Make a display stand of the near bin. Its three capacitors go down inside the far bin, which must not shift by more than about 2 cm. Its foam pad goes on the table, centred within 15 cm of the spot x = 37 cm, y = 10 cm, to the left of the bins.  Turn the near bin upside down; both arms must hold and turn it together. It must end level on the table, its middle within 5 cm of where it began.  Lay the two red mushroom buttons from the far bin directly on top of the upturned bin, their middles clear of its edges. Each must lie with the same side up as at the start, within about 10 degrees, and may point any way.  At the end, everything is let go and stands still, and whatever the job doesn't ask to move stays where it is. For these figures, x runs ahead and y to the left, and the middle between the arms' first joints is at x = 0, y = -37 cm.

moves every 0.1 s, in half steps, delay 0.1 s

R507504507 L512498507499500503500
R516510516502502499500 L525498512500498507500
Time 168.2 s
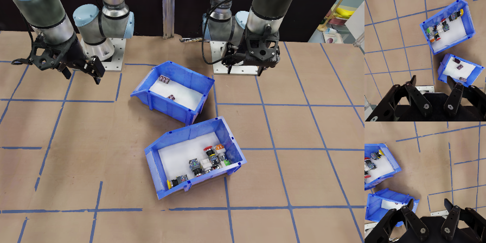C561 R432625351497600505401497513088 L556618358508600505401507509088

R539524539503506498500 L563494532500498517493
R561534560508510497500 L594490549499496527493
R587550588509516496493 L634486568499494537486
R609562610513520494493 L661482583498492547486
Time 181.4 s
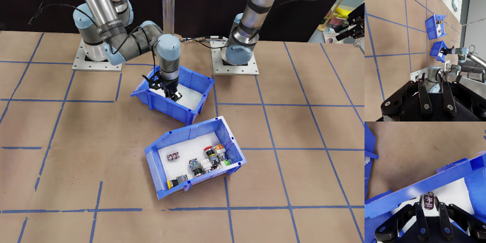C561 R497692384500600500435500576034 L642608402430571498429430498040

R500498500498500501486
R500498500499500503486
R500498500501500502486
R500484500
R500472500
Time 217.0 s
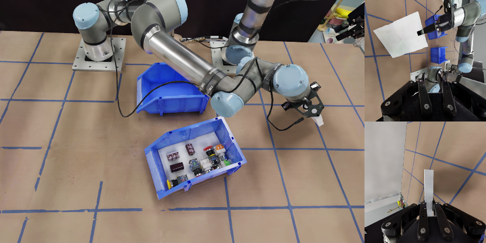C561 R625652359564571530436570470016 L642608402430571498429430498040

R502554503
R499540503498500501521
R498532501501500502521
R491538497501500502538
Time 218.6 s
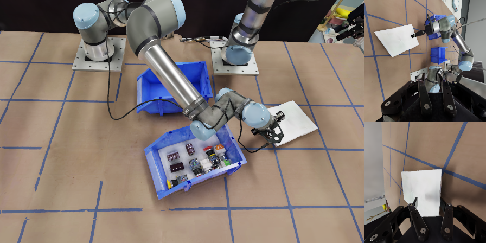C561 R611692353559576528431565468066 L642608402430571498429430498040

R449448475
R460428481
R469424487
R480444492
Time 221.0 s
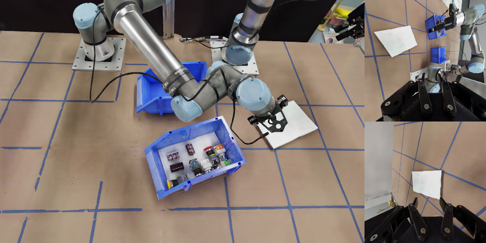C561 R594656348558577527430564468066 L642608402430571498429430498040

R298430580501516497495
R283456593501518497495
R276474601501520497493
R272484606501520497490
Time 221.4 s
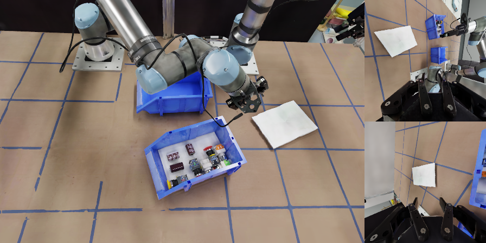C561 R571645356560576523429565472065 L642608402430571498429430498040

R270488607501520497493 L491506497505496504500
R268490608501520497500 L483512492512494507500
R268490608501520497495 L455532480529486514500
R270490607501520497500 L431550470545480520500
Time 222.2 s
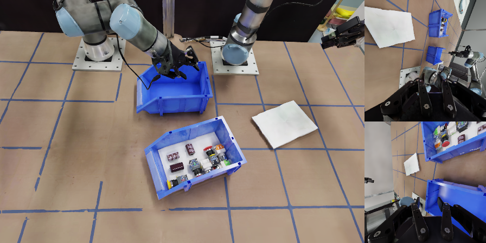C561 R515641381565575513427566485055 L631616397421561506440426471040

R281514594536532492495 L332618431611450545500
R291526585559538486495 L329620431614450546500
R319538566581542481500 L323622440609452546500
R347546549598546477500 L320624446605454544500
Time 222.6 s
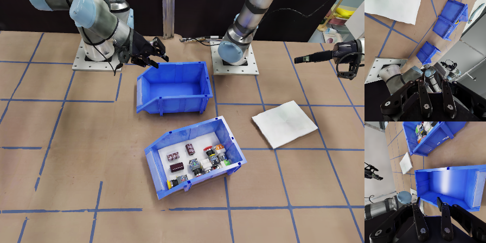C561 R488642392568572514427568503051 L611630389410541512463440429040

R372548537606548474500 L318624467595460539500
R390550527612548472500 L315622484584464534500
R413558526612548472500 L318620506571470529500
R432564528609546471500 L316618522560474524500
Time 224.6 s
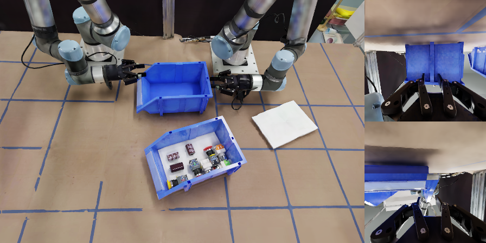C561 R468675414597507523477500597050 L542675399400507500500500400040

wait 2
R503502501500504500500
R508504502498510501500
R519510506498518501500 L488506496500492500500
R528514510498526501500 L475512495500484500500
R530514508500524500500 L465514495500482500500
R529510507500518500500 L459514494500482500500
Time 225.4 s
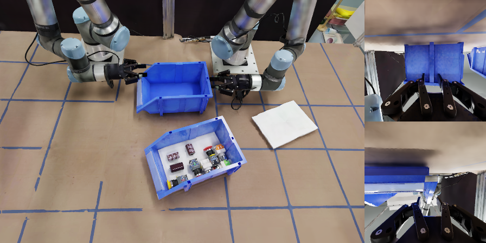C561 R470676415598507516484500599050 L541676399400507497503500400040

R522506504500512500500 L465510495500486500500
R514504503 L476506497500492500500
R508502502500502500460 L484504499500496500460
R506500501500500500460 L490502500500498500460
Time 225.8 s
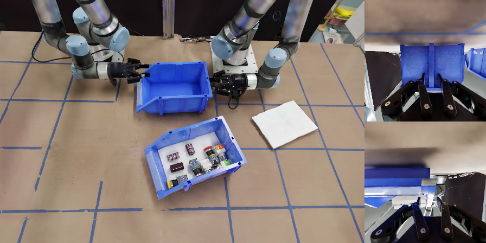C561 R473677415599507510490500599050 L537677398401507491509500400040

R504500502500500500460 L493500500500498500460
L496500501
R501500502500500500460 L498500501500500500472
R501500502500500500474 L500500500500500500486
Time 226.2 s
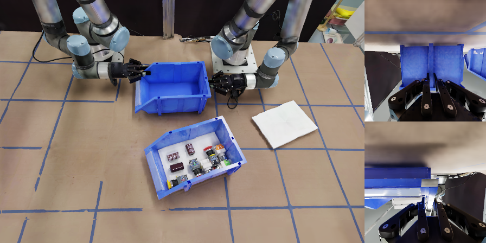C561 R474677415599507510490500600020 L536677398401507490510500401015

R500500500498500501487 L501500502500500500485
R500500500498500501487 L501500502500500500485
R500490500496500501487 L499488503497500499490
R498482501494500499490 L499478503494500499490
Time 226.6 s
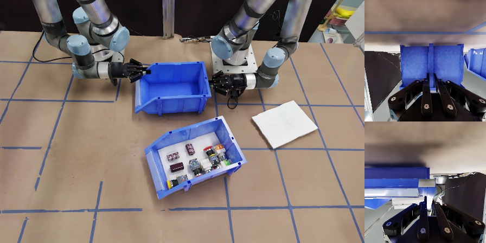C561 R474677415599507510490500600014 L536677398401507490510500401015

R498474501476500497490 L499454506476500497490
R499468503458500495490 L500434507459500497490
R499474498431500491490 L498420511431502494490
R500482493410500489490 L497410514411502493490
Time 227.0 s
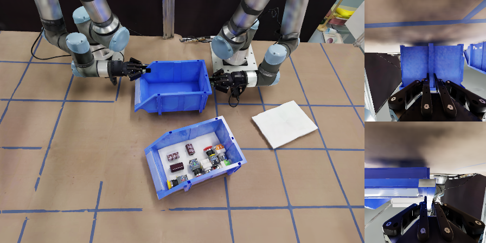C561 R474675416599507509490508599014 L536673398401507489510492401015

R499496481393498486490 L499414516392502491490
R501506470382498484490 L499420516382502491490
R503516454377496483490 L499432516377502490490
R505522443374494482490 L499442516372502491490
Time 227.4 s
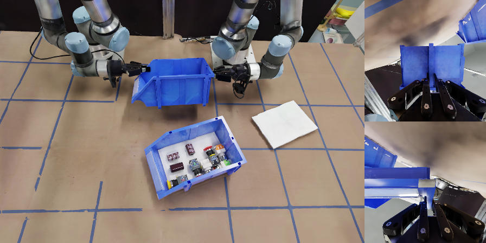C561 R474674414600505507491548587014 L536662400401505487509452413015

R507526429372494483490 L499456513372502491490
R509528421371492482490 L501468512372504491490
R512526412371490482490 L501480509371504489490
R512524404371490482490 L502488506371506489490
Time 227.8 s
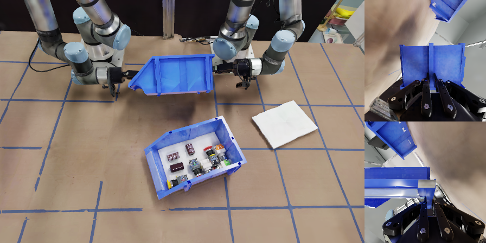C561 R474676406600502508494586550014 L536657401401502486505414450015

R515522398372488483490 L502500503372506486490
R516520392372488483490 L503510501372506486490
R516522389372488483490 L503528498372506483490
R518524388372488486490 L503544498371506482490
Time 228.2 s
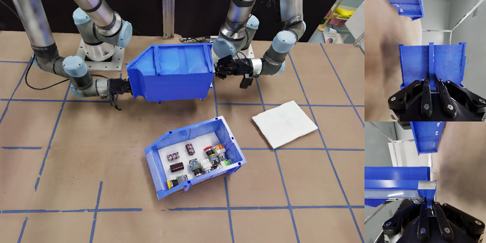C561 R476679394599500512500600499014 L536656402401500488500400501015

R519526390372490486490 L504560495371506482490
R519528393372490486490 L504574492372504479490
R518528398372492486490 L505588489372504479490
R516530404372492486490 L504598488373504478490
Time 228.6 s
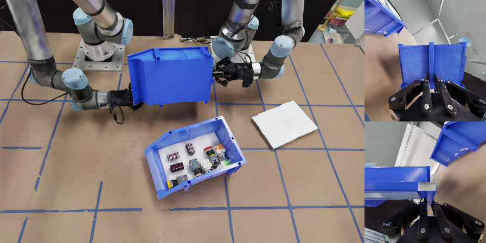C561 R478682381599502516507585448014 L537663401401502489493415552015

R514528415372494486490 L504606485373502478490
R513528423372494486490 L504612485373502478490
R511524439382496487490 L504608485384500480490
R509522450392498487490 L503602486393500481490
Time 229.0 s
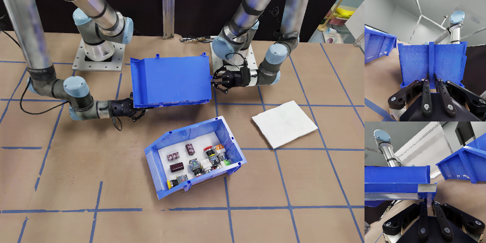C561 R480686371598505517513546412014 L537675399401505488487454588015

R505524465414498488490 L502590489416500487490
R503526476436500491490 L502578492436500491490
R501526484457500493490 L501560494458500492490
R500524490473500496490 L501546497475500495490
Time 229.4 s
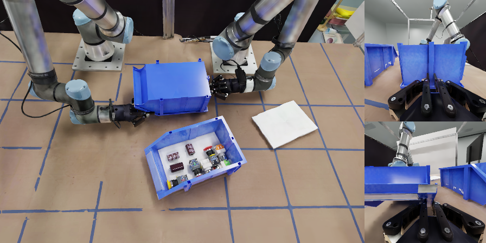C561 R481689366599507515515509402014 L538687398401506486485491598015

R500518493484500499519 L500530500486500497517
R499512496492500498519 L500518500492500498517
R501508497496500501519 L501510502497500499517
R499506498497500499519 L501506502497500499517
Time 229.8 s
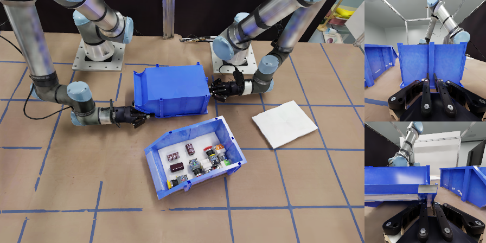C561 R481691365599507515515501401014 L537691397401507485485499599017

R500500500500500500518 L500500500500500500514
R500500500
hold
hold
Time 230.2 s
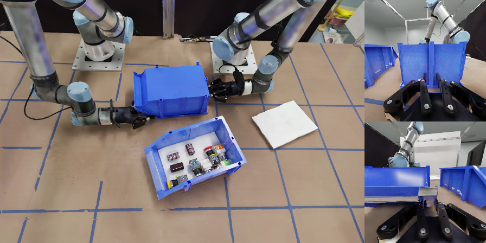C561 R481691365599507515515500401033 L537691397401507485485499599032

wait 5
R486500497499500503500 L514496503
R473498496498500504500 L528492505
R438498491495500518500 L551466489500504500500
R412494488493500532500 L570442474500508500500
R389486484491500557500 L578416454497512499500
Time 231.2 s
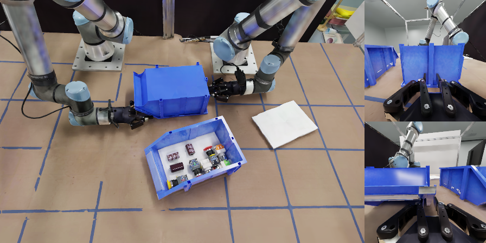C561 R478691365598509515515500401033 L540689397401507486486499599032

R377476483487500580500 L579398439497516499500
R378440482484502601500 L566404440497514499500
R380408480482504615500 L551416448499512498500
R411360483479504618500 L533442463500508500500
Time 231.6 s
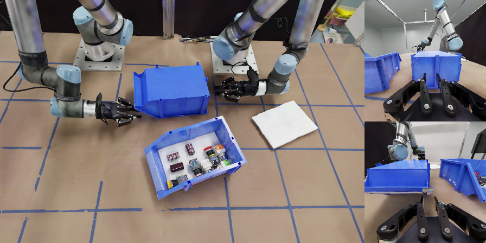C561 R465688363591538516517500401033 L549679391401507491491500600032

R440324487479506618500 L519464478
R496304483485514609500 L511480488
R543296475491524601500 L505490494
R603336452505546581500 L503496498
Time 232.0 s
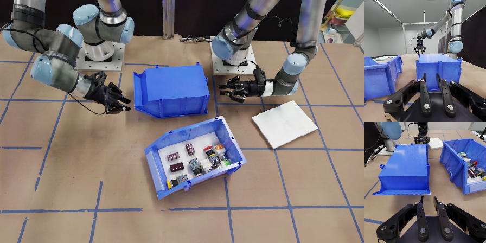C561 R457670362562577511516502401033 L552674388400507494494500600032

R647380431514568566500
R681430410521586549500
R701468396523598537500
R712492389526604531500
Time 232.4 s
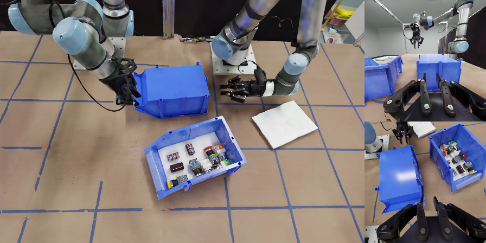C561 R472654354538592504490509401033 L553673388400507494494500600032

R720506386528608527500
R723514383530610526500
R722518384530610526500
R721524387530610526504
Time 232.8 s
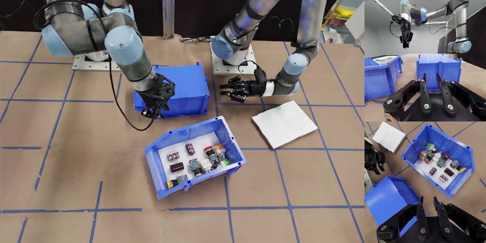C561 R497654340527596501447516416033 L553673388400507494494500600032

R718526390529608524500
R693558407525594522505
R667586425521580517505
R623616452513554513500
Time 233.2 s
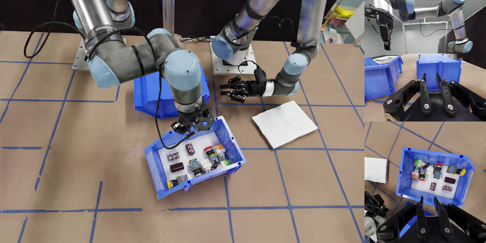C561 R523657327518598503415517449035 L553673388400507494494500600032

R586634473508534509500
R553622488505518504500
R534604496501508502500
R519572499
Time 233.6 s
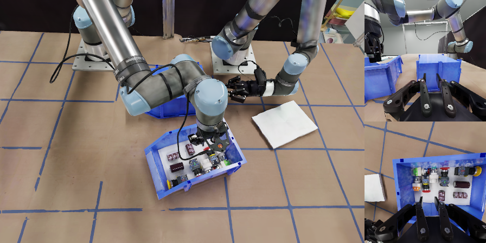C561 R535671322515599505407515466038 L553673388400507494494500600032

R508546502
R504526502
R501514502
R501508502
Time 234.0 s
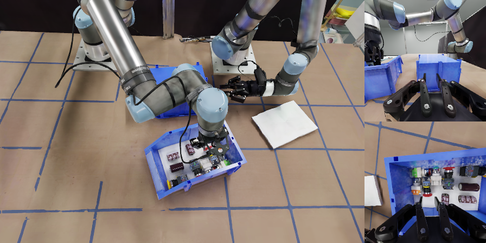C561 R536678322515599504407515467038 L553673388400507494494500600032

R500504500
hold
hold
hold
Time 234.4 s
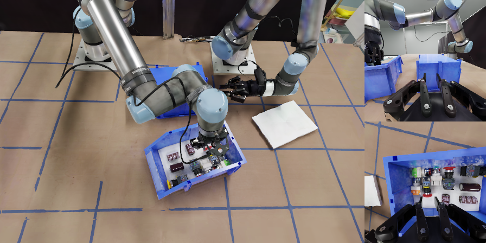C561 R537678322515599504407515467038 L553673388400507494494500600032

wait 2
R504508492
R509518484501496502500
R512530479500494500500
R514538478500494500500
R513544484
R512546489
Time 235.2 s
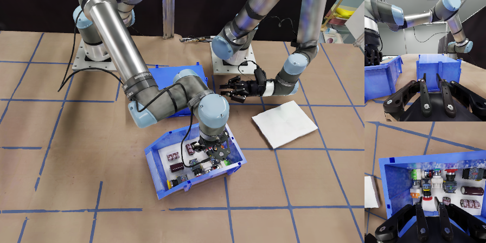C561 R538682320514599505407515466038 L553673388400507494494500600032

R511548495
R511548498
R508542502
R507538503
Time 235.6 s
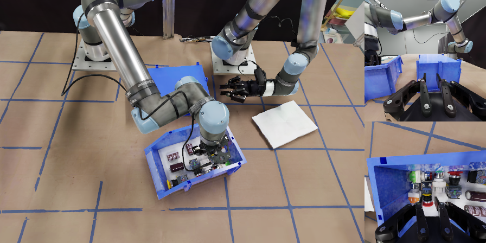C561 R539687319514599505408515465038 L553673388400507494494500600032

R507526503
R508516504
R507508503502500499476
R506504501502500499476
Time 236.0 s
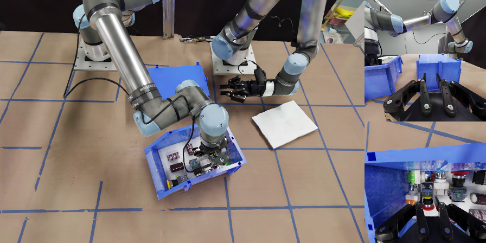C561 R540691320514599505408515465038 L553673388400507494494500600032

R504502502500500500476
hold
R503498501500500500483
R502498499500500500484
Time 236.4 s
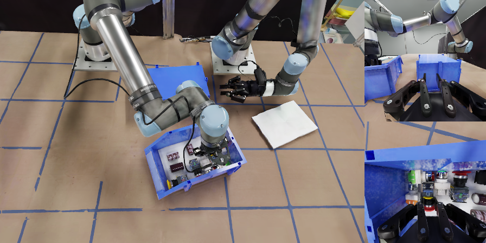C561 R540691320514599505408515465030 L553673388400507494494500600032

R502498499500500500484
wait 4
R500488500
R500476500
R500452500
R500430500
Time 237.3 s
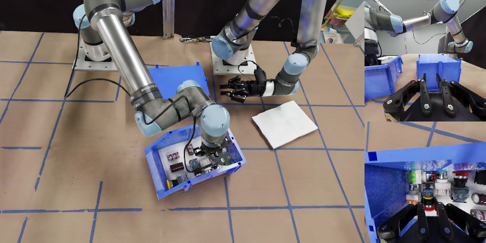C561 R540691320514599506408515465030 L553673388400507494494500600032

R500392500
R500364500
R497336507
R495318513
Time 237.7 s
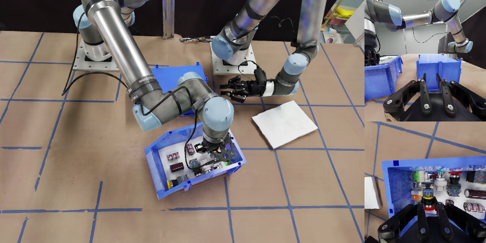C561 R540680320514599506408515465030 L553673388400507494494500600032

R482340558500504500490
R467368600500506500490
R453410644500510500490
R443446675500512500490
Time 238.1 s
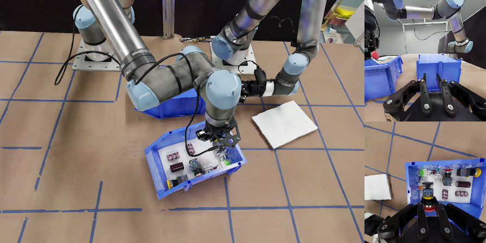C561 R539661325514599505407515466030 L553673388400507494494500600032

R438472693500514500490
R435486702500516500490
R433494706500516500490
R431496707500516500490
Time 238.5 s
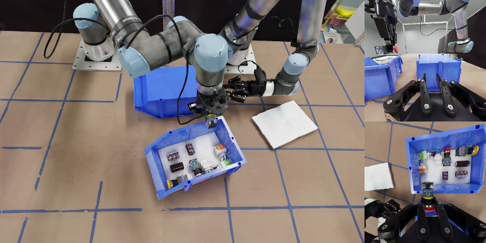C561 R532656347514599505406515471030 L553673388400507494494500600032

R431498707500516500490
R432500709499516498490
R433502706499514498490
R432502704499514498490
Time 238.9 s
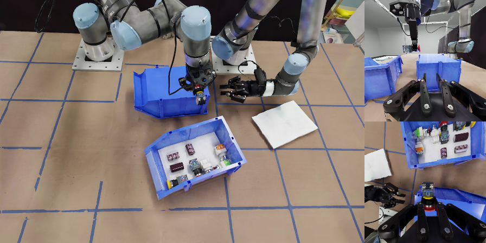C561 R524656372515599504404515477030 L553673388400507494494500600032

R442522671500512500490
R452542639500510500490
R468548592500506500490
R480548555
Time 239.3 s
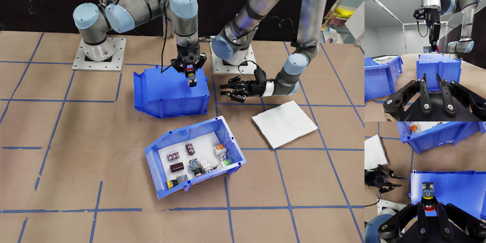C561 R517658393515599503403516482030 L553673388400507494494500600032

R489534530500502500519
R493522515498502501519
R496512508498502501519
R498508504500500500519
